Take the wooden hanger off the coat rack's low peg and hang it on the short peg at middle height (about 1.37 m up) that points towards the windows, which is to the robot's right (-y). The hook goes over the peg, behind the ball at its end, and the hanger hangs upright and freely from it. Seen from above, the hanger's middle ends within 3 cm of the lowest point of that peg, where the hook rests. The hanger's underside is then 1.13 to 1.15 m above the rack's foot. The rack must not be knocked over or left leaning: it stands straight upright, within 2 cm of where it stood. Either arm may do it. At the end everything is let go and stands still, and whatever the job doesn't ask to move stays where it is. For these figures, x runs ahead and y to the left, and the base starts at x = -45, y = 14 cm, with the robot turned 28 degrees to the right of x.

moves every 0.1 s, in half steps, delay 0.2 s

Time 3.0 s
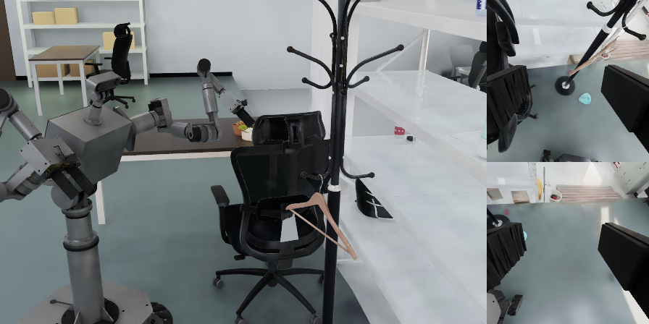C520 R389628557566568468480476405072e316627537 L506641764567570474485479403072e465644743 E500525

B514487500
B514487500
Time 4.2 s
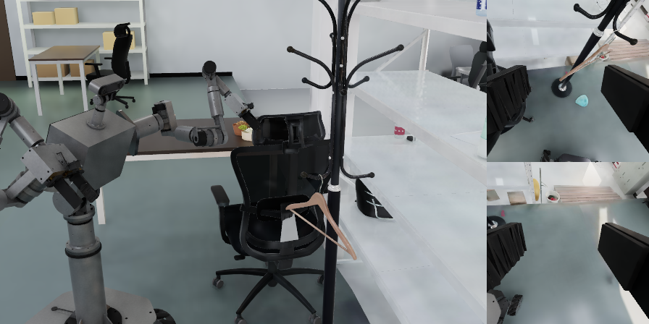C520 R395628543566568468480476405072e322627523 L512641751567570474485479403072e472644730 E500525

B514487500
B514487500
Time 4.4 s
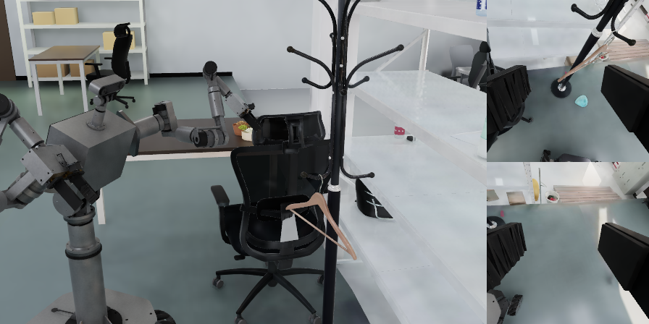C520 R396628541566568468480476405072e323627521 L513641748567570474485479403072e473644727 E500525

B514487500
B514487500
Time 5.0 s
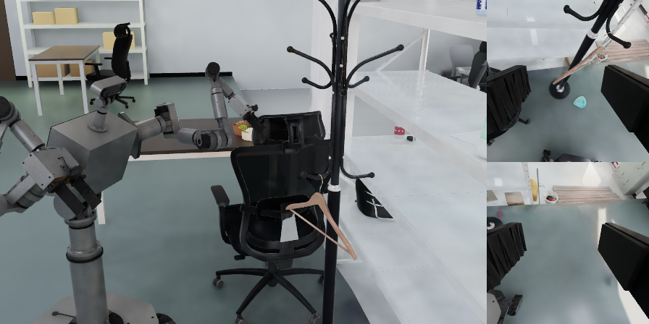C520 R398628535566568468480476405072e326627515 L515641742567570474485479403072e475644721 E500525

hold
hold
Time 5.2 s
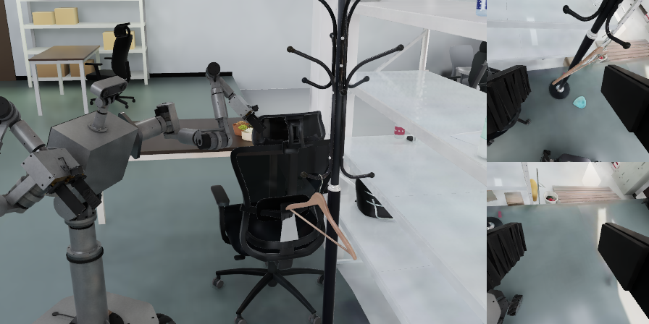C520 R399628534566568468480476405072e326627514 L516641741567570474485479403072e476644721 E500525

L504502498502502499500e500502500
L514506496506506498500e501510502
L528510495511512495500e502520504
L544518490516518496500e502528506
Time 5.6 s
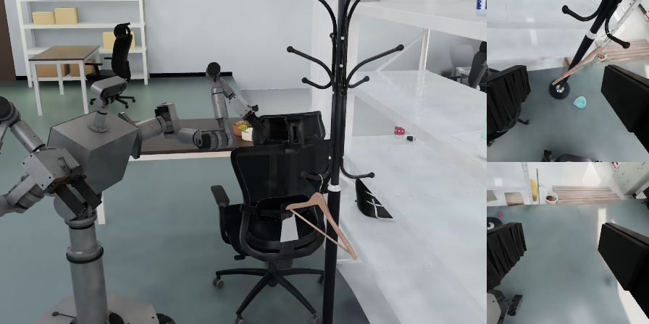C520 R399628534566568468480476405072e326627514 L516641741567570474485479403072e476644721 E500525

L554526484519526494500e503538507
L561534474520532491500e502546510
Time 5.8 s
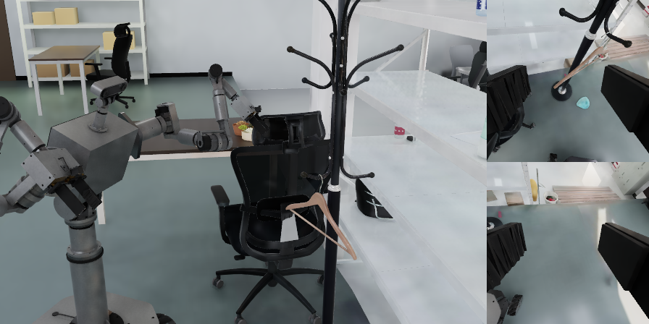C520 R399628534566568468480476405072e326627514 L519641741567569474480483404072e476646721 E500525

L568542465518534490500e500554511
L571550457517538489500e499558513
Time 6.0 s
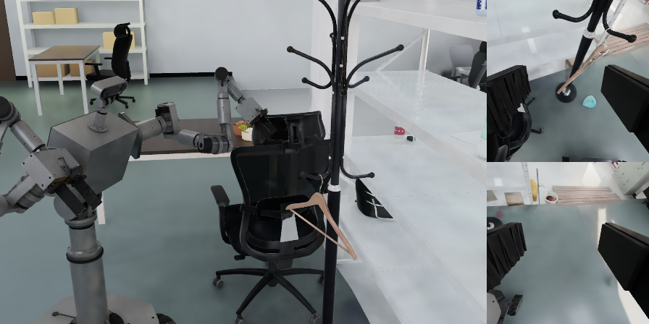C520 R399628534566568468480476405072e326627514 L525644739566569472470491405072e476650722 E500525

L571560446514542487500e497562519
L567570437509544490500e496566521
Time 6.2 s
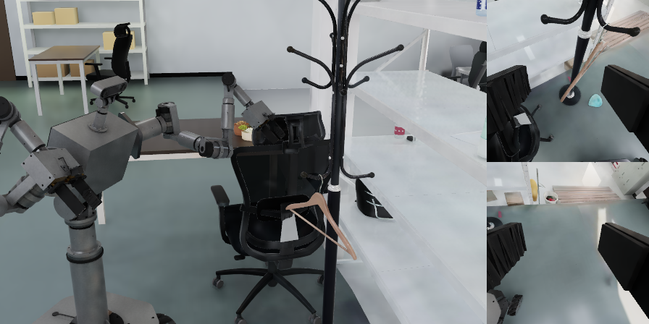C520 R399628534566568468480476405072e326627514 L533648735565569468457499410072e476656723 E500525

L557576430502546488500e493566525
L550580427495544489500e489570526
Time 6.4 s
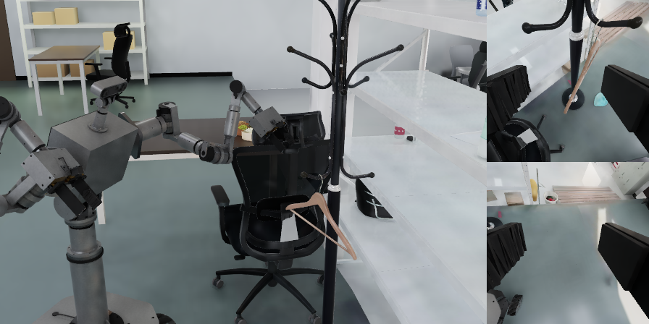C520 R399628534566568468480476405072e326627514 L543656727562567459439508421072e476664725 E500525

L538582425489542489500e486568530
L529580429485538489500e484568533
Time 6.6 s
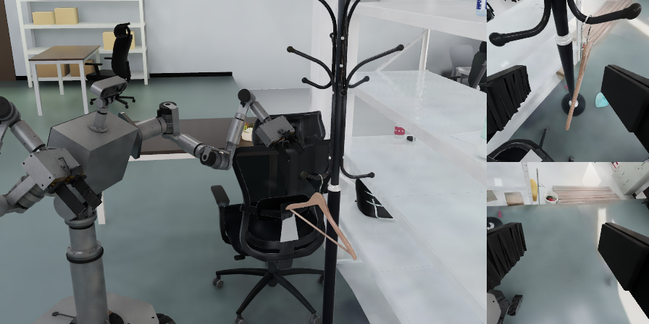C520 R399628534566568468480476405072e326627514 L548661721559565452430511430072e475670727 E500525

L521574437478532490500e482566534
L516566450475526491500e480562535
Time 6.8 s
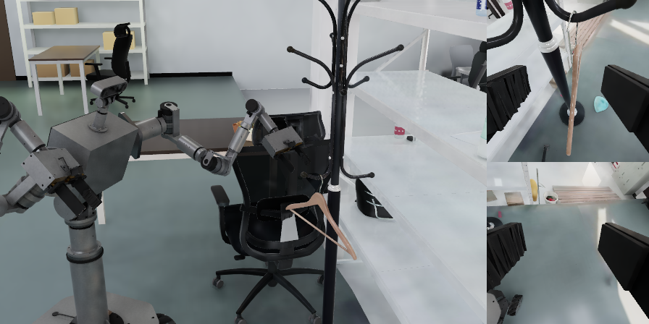C520 R399628534566568468480476405072e326627514 L553672711551558437418512445072e474679731 E500525

L510558461471520493500e480556535
L511548474469512493500e477552533
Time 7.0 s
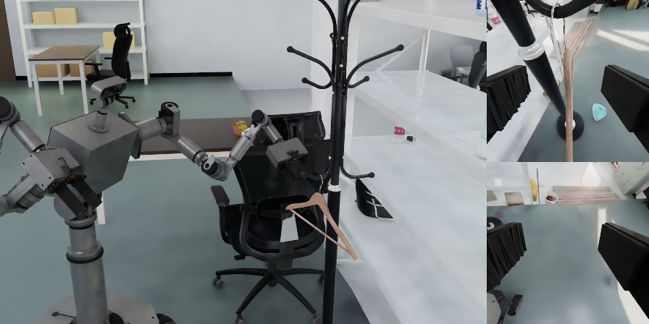C520 R399628534566568468480476405072e326627514 L555679704545550426412512454072e472685735 E500525

L509540485468508496500e477546533
L508532499471504497500e481540532
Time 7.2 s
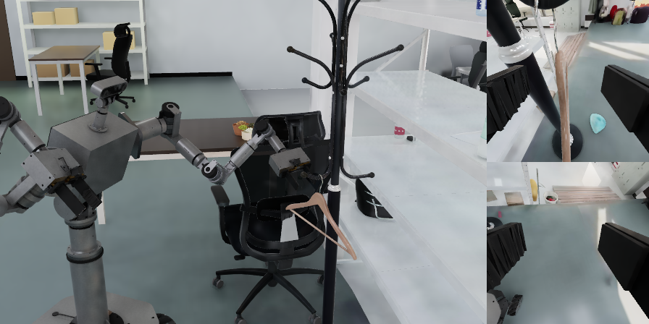C520 R399628534566568468480476405072e326627514 L557684700542539418409510459072e469691739 E500525

L510526509475500497500e481534527
L512522512478496499500e482528525
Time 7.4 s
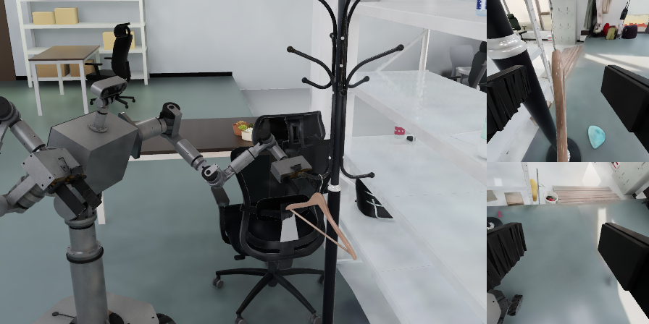C520 R399628534566568468480476405072e326627514 L558688699540528413409506460072e467696742 E500525

L511516515480496500500e484522520
L507510512487496499500e490514513
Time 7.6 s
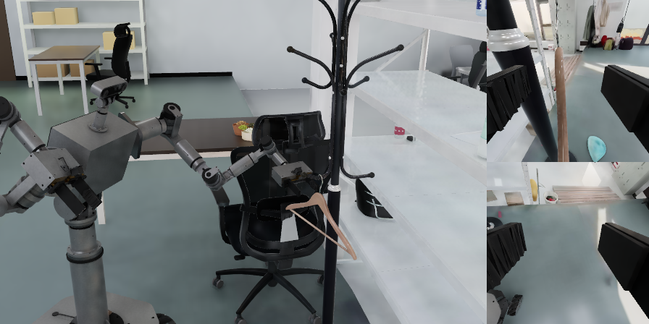C520 R399628534566568468480476405072e326627514 L559690700541519411409504459072e465699745 E500525

L504506509494498500500e494508507
Le499502503
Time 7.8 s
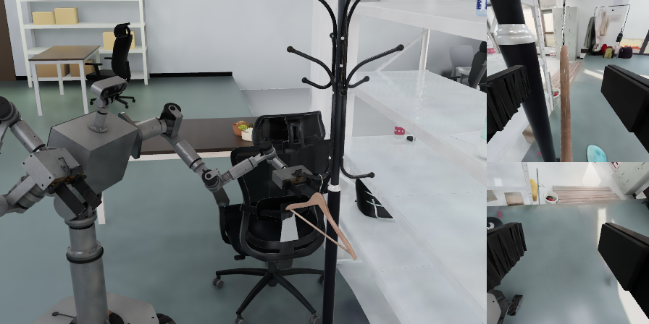C520 R399628534566568468480476405072e326627514 L560691701542514410409502458072e464701747 E500525

hold
hold
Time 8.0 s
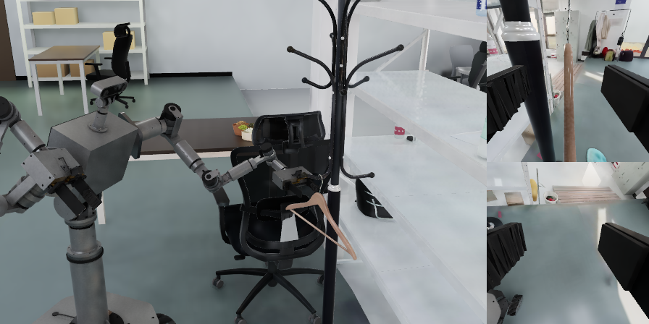C520 R399628534566568468480476405072e326627514 L560692702543512410410500457072e463702748 E500525

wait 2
L504520490e493506503
L512562471e485516511
L512574471500498500500e484518513
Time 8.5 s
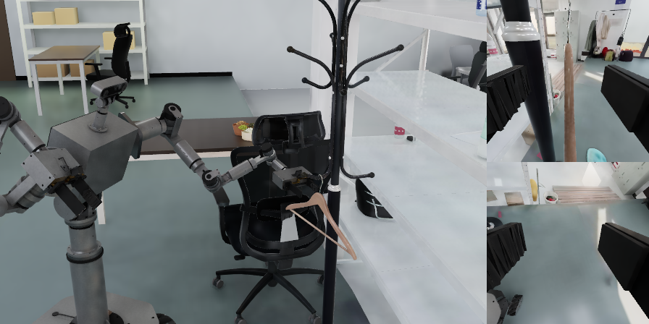C520 R399628534566568468480476405072e326627514 L561693702543512410410500457072e463703748 E500525

L503540486e490510506
L497510497
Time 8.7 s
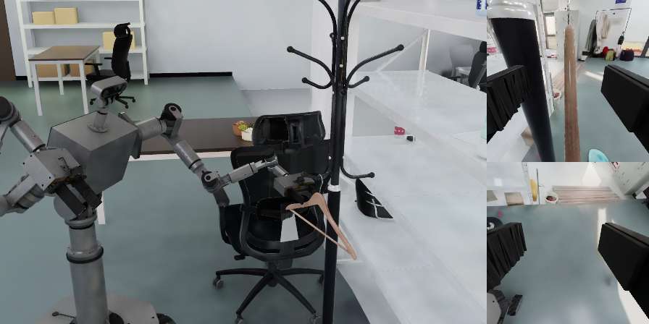C520 R399628534566568468480476405072e326627514 L562700698543511410410501457072e462704749 E500525

hold
hold
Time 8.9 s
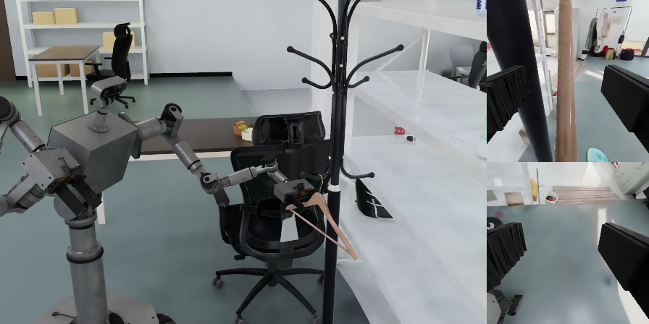C520 R399628534566568468480476405072e326627514 L562704697543512410410500457072e461705750 E500525

hold
L500498500500500500460
L500498500500500500460
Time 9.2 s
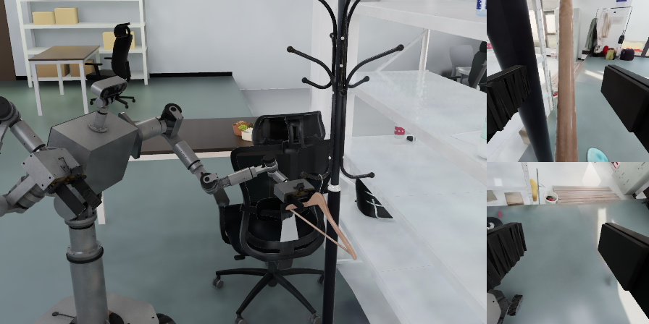C520 R399628534566568468480476405072e326627514 L562704697543512410410500457072e461705750 E500525

L500500500500500500460
L500498500500500500464
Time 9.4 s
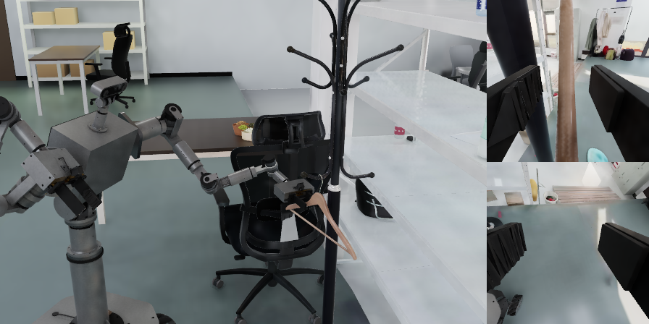C520 R399628534566568468480476405072e326627514 L562704697543512410410500457047e461705750 E500525

L500498500500500500487
L502500499500500500490
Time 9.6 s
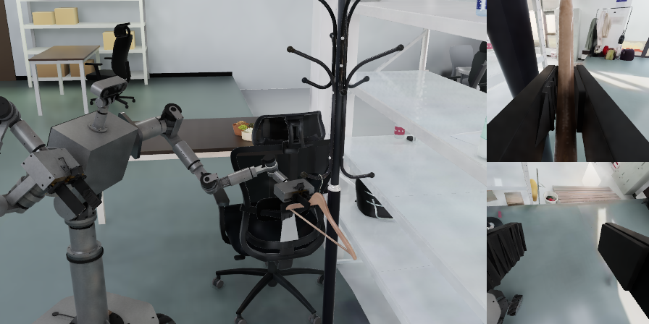C520 R399628534566568468480476405072e326627514 L562704697543512410410500457012e461705750 E500525

L500500500500500500490
L500500500500500500490
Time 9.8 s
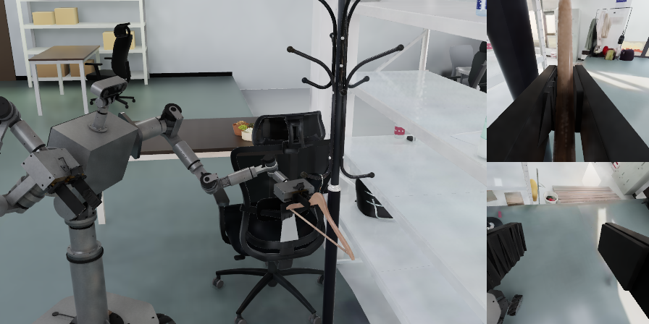C520 R399628534566568468480476405072e326627514 L562704697543512410410500457011e461705750 E500525

L498488494
L494478490
L492474490
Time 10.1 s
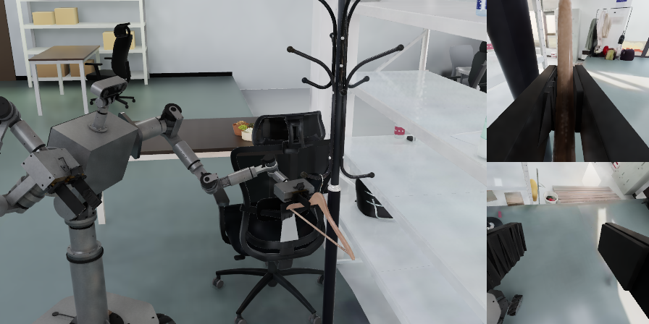C520 R399628534566568468480476405072e326627514 L562704697543512411410500457011e461705750 E500525

L494478492e497508512
L491482489e493510514
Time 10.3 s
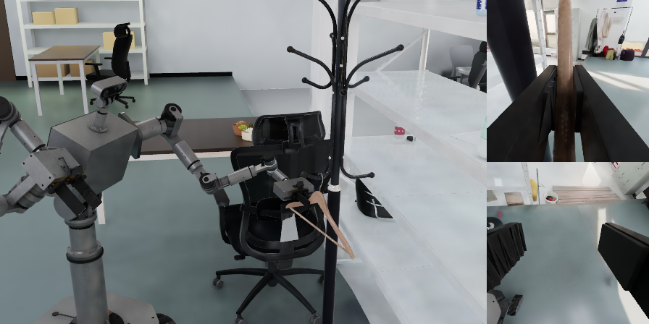C520 R399628534566568468480476405072e326627514 L561702696543512411410499457011e460705749 E500525

L486484487
L486482488
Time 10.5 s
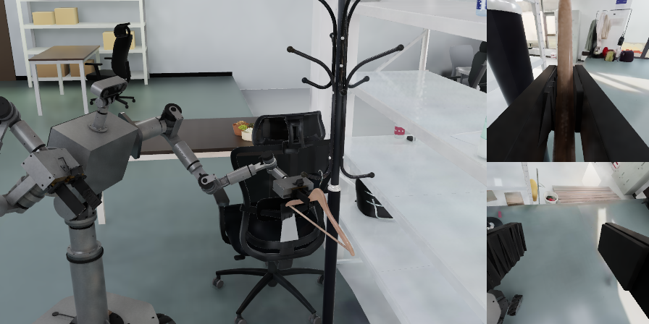C520 R399628534566568468480476405072e326627514 L561699695543512411410499457011e460706749 E500525

L489484489
L487488486
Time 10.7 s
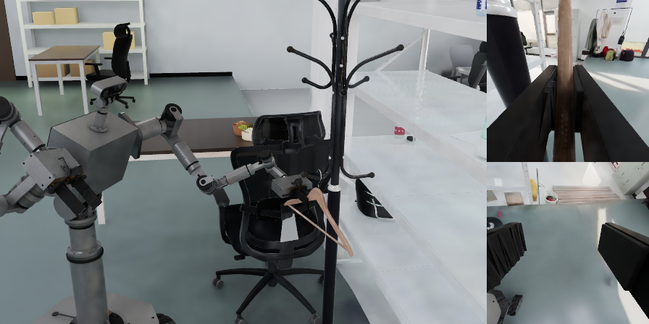C520 R399628534566568468480476405072e326627514 L559698694543512411410499456011e459706750 E500525

L484488483
L481486482
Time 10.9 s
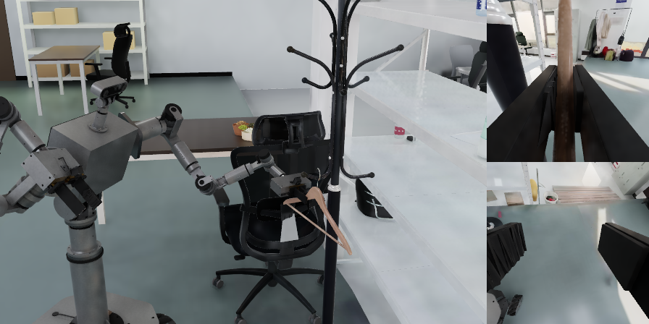C520 R399628534566568468480476405072e326627514 L558696693543512411410500456011e458706748 E500525

L486488487
L486488487
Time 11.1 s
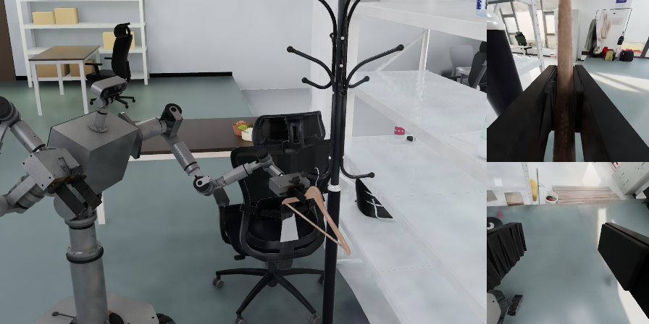C520 R399628534566568468480476405072e326627514 L556695691543512411410500456011e456706747 E500525

L483488485501500497490
L480488484
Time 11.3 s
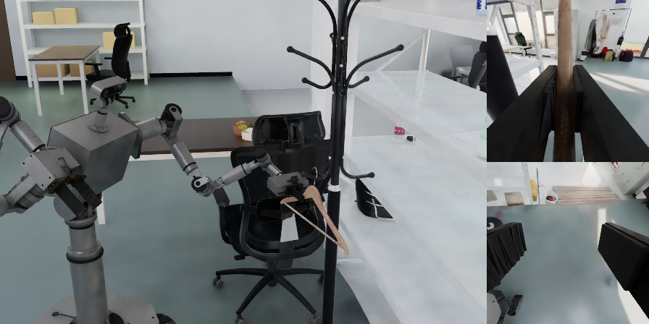C520 R399628534566568468480476405072e326627514 L555694690543512411410500457011e455707746 E500525

L486490487
L486490487
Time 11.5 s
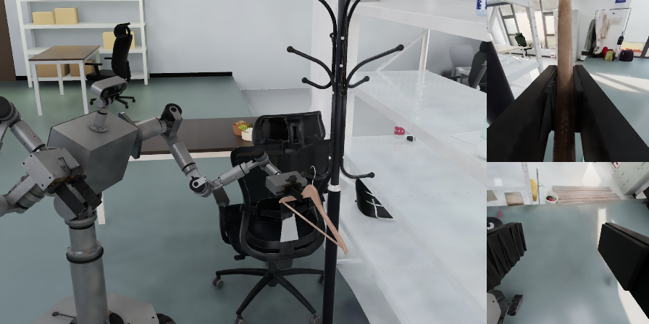C520 R399628534566568468480476405072e326627514 L553692688543512411410501456011e454707744 E500525

L481490486502496499490e478510500
L479490485e475512502
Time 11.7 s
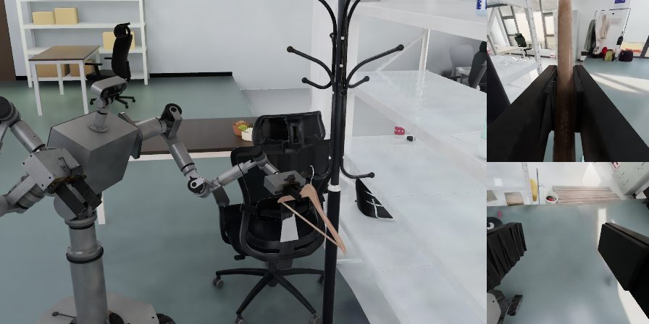C520 R399628534566568468480476405072e326627514 L551691687543512411410501456011e452707743 E500525

L481494486
L483492490500494500490
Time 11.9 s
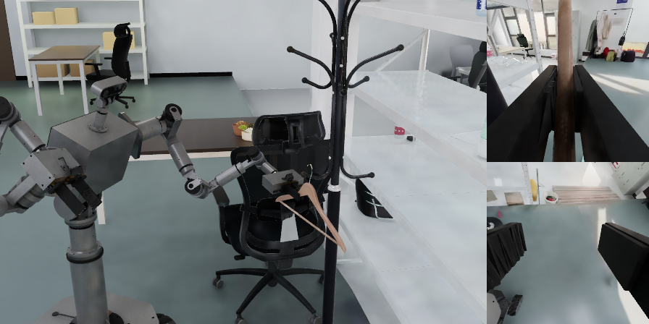C520 R399628534566568468480476405072e326627514 L549689685545512411411501455011e450708743 E500525

L480490489500490500490
L479492487500492500490e466514501
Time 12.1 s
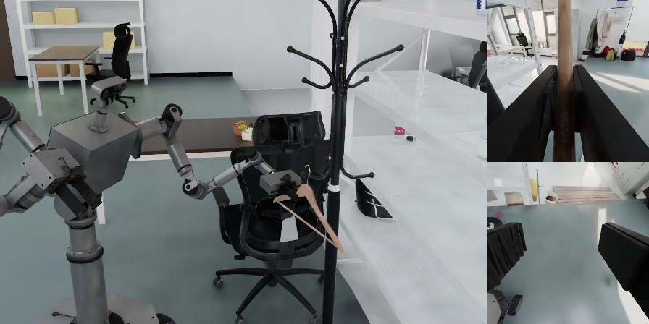C520 R399628534566568468480476405072e326627514 L547690684545513412411501455011e449709743 E500525

L482492488500494500490e472516512
L481494491502490499490
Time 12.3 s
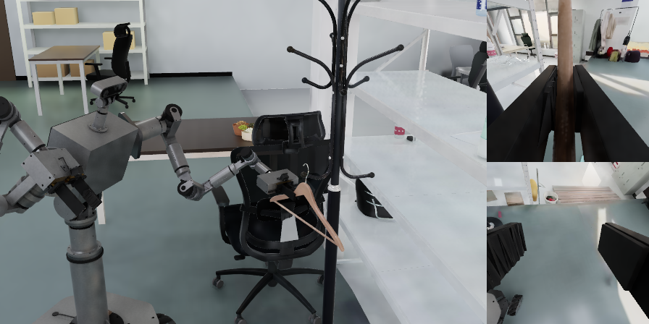C520 R399628534566568468480476405072e326627514 L545688683549512414413501451011e444709741 E500525

L479490491500486500490
L477486488500484500490
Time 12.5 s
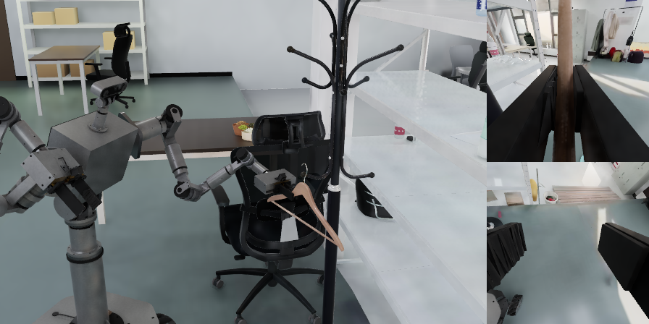C520 R399628534566568468480476405072e326627514 L543687682552513416415501448011e441711741 E500525

L482488488500488500490e469514513
L485486489500490500490e478516525
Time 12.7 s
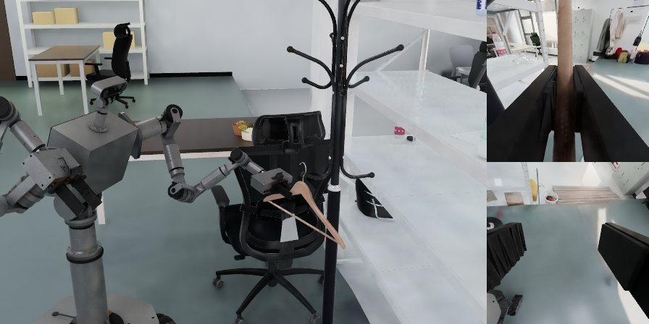C520 R399628534566568468480476405072e326627514 L541686681557513419418501443011e436711739 E500525

L480488489504486498490
L482484488500484500490
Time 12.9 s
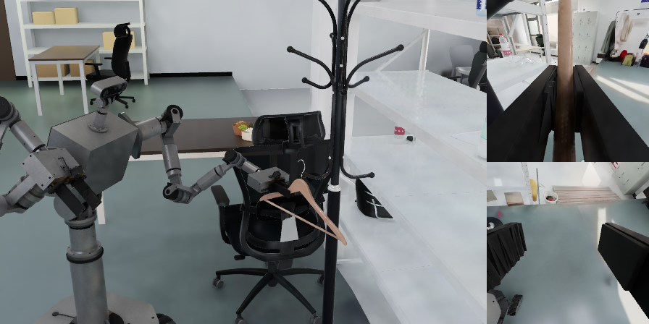C520 R399628534566568468480476405072e326627514 L539684679561512422421500439011e432712739 E500525

L485488489500488500490e485514526
L491496495e498510520
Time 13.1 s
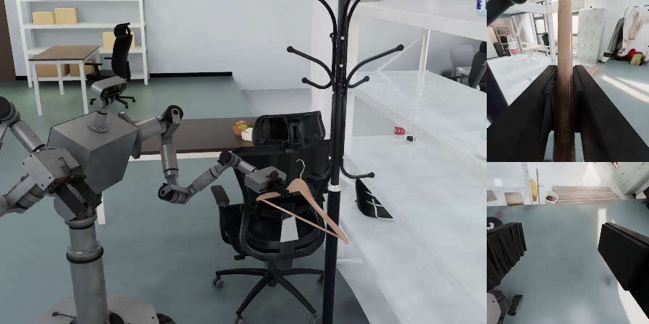C520 R399628534566568468480476405072e326627514 L538683679565513425424501435011e429712739 E500525

L497504499
hold
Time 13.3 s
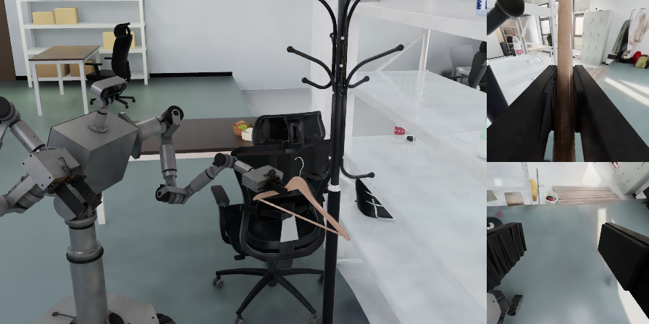C520 R399628534566568468480476405072e326627514 L536681678568512428427501431011e427714742 E500525

hold
hold
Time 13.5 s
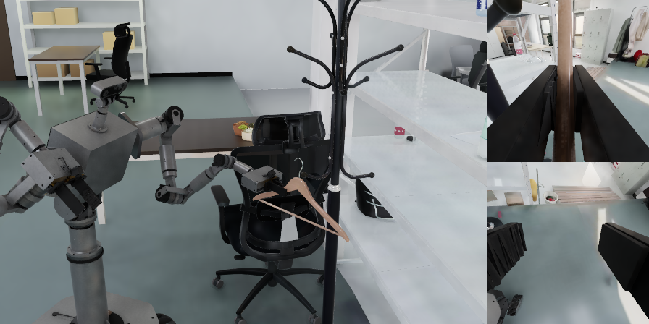C520 R399628534566568468480476405072e326627514 L536681678568513428428501431011e427714742 E500525

hold
L500498494e504498498
L504492474501502502490e516492491
L509486450500504504490e532484482
L513476432500504506490e543476473
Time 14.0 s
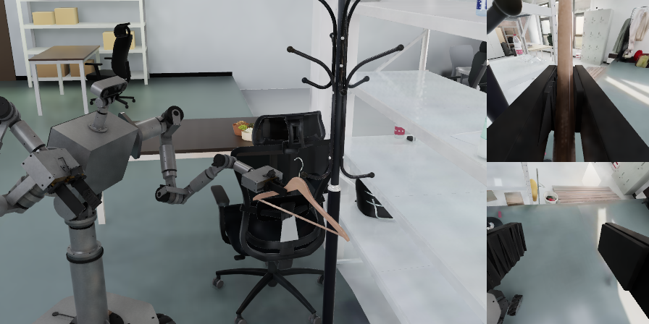C520 R399628534566568468480476405072e326627514 L536681677568513428427501431011e428714742 E500525

L517468417503504507490e552466465
L522458408505504507490e561456459
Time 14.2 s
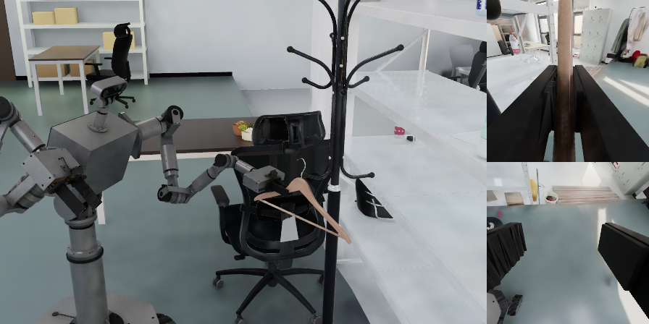C520 R399628534566568468480476405072e326627514 L538679671567514427427499432011e432712740 E500525

L525448405505500507490e566446457
L531434409506496504490e570434455
